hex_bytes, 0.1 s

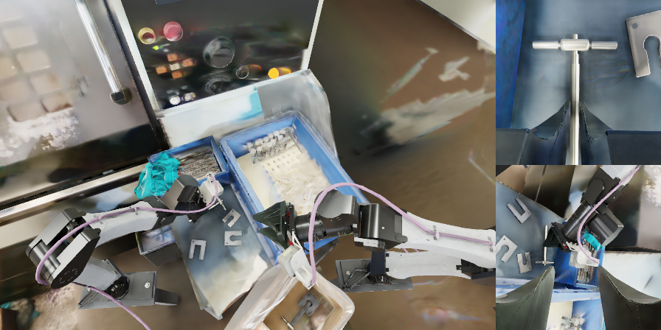R 29 657 184, -93 37 -9, -36 -79 49, 44. L -149 950 324, 53 77 35, 56 0 -83, 8. Camera 1068, 0 89 46, 100 0 0

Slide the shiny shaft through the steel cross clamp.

7FC8098018008008007FE800800800800800800FFF
